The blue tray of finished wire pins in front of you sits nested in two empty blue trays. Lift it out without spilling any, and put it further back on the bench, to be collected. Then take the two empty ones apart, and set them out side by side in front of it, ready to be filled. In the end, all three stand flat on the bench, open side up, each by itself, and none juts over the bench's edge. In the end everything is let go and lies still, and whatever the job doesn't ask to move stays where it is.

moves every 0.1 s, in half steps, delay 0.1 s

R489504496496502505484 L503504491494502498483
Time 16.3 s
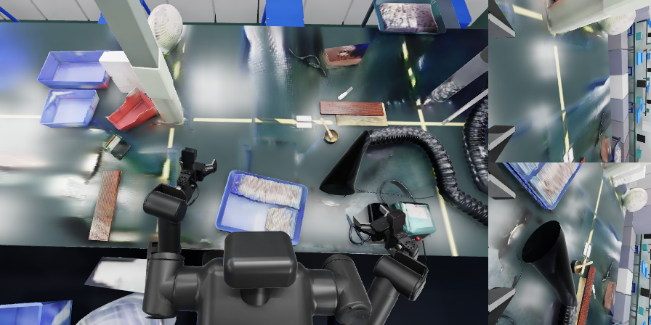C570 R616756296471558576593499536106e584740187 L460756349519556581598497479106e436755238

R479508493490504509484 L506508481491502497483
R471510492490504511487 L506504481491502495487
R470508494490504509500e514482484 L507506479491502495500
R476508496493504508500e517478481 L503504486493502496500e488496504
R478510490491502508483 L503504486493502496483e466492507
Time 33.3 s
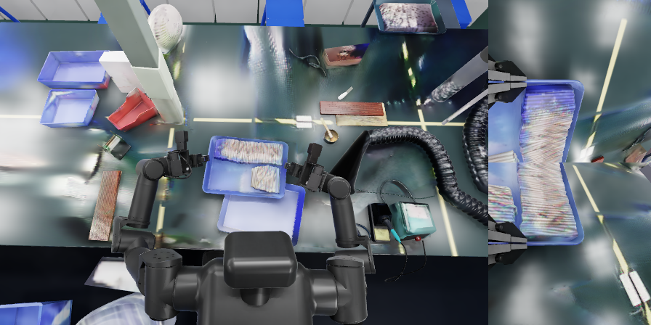C570 R549783350464578551588547490002e595747248 L460784358547577542587452490002e411737262

R490500524500498500499 L492504516
R489502526 L491502520
R488500528500496500499 L490502522499498502498
R488500528 L491502520
R488500528 L491502520500498500498
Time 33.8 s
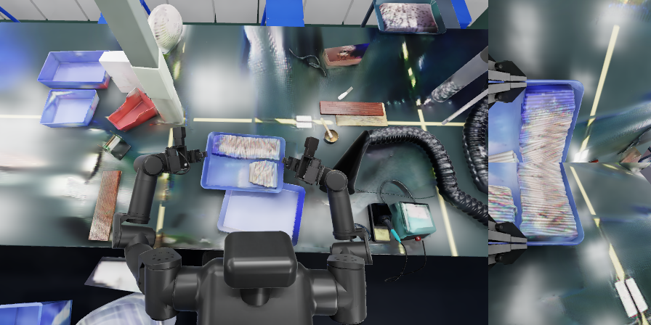C570 R547783357463578550588547492002e593746255 L457784363546577543588452491002e411735265

R487502527501498498499 L489504520
R488500528 L491504520498498499498
R492500523500498500499 L492502516
R492500525 L492502516499498502498
R489502526500496500499 L492502518
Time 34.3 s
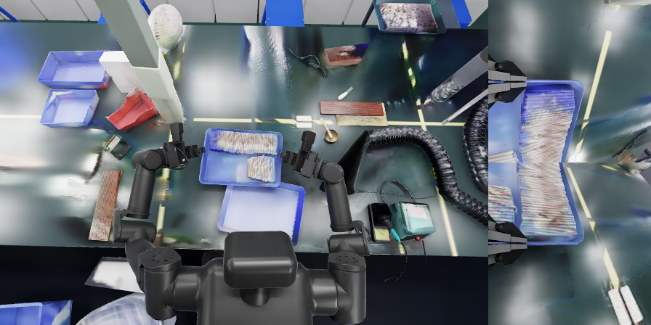C570 R544783363462578550588547493002e591744261 L455784367546577544587452493002e412733270

R488500528 L491502520499498502498
R488500528 L491502520
R488500528 L490504522500498500498
R488500528501498498499 L491504520
R488500528e502478532 L491502520500496500498
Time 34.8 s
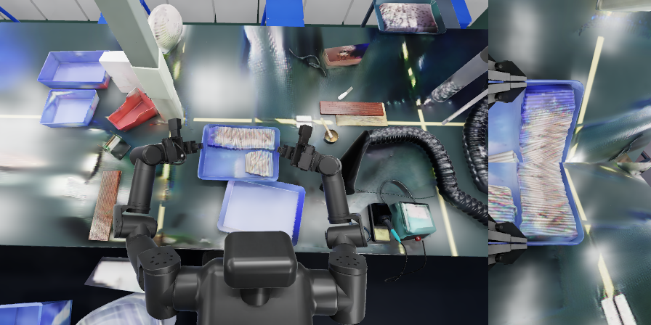C570 R542784370461578549588547495002e589741268 L452784373545578544588452494002e413730274

R490500524500496500499e504480527 L492500516
R492500523 L494502517
R491500527 L493502521
R487500527 L490502522499498502498
R488500528501498498499 L491502520
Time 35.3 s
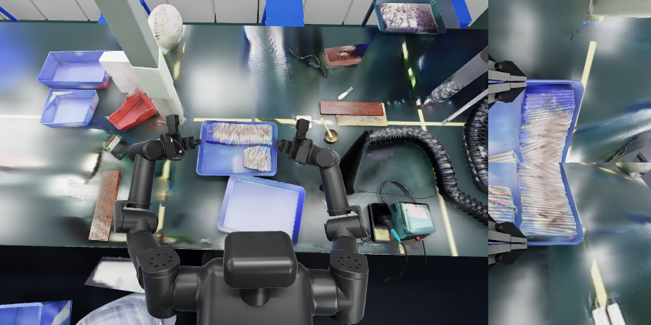C570 R539784376460578549588548496002e587737275 L450784378544577545588452496002e414728277

R488500528 L491502520500498500498
R488500528500496500499 L491502520
R488500528e495470532 L491502520500498500498
R492500523 L494502517
R494508519 L497510516
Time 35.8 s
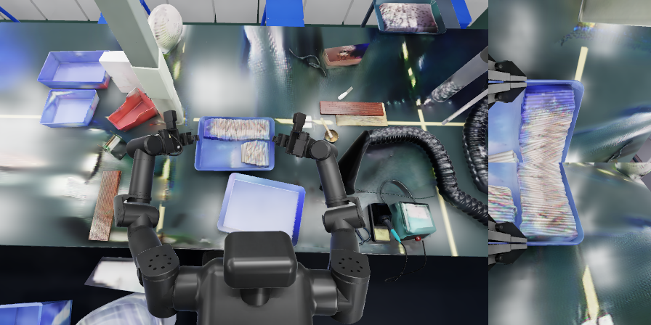C570 R537784383459578548588548498002e585732281 L447784383543577546588452497002e416724282

R494518519501498498499 L495518515497498501498
R492522518 L494522513
R492520518 L495520513
R492516516499498497499 L496518511
R495514515 L499516510500498500498
